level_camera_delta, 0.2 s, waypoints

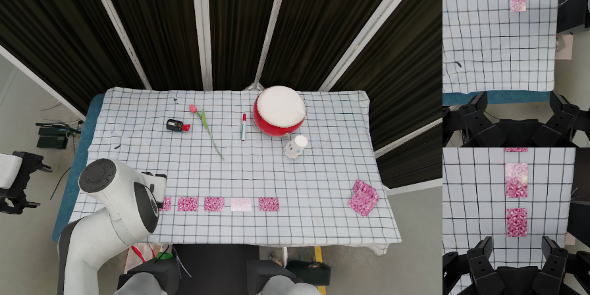R -225 695 90, 0 100 0, -1 0 -100, 66. L -483 555 101, 1 100 -1, -4 -1 -100, 85. Camera 877, 1 93 37, 100 -2 0

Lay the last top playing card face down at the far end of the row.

done
